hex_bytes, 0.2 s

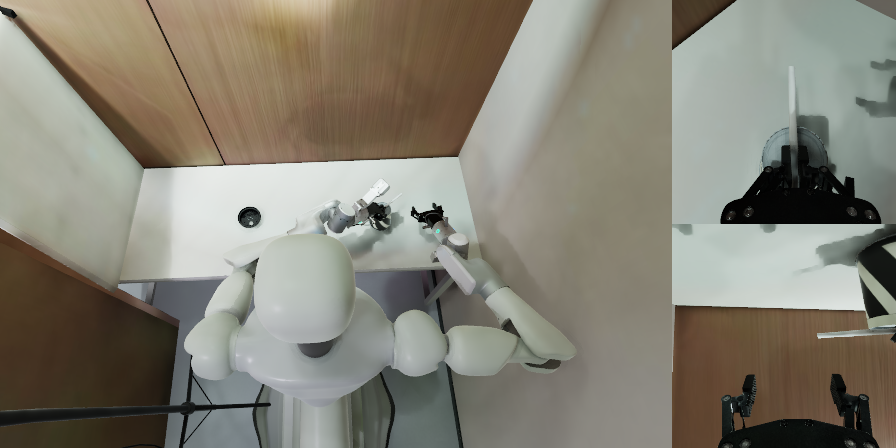R 311 1071 607, -17 53 83, -98 0 -20, 69. L 168 1121 638, 60 62 51, 64 0 -76, 7. Camera 1230, 0 89 45, 100 0 0

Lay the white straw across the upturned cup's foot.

80080080080080080000080E7F87FA800800800E63
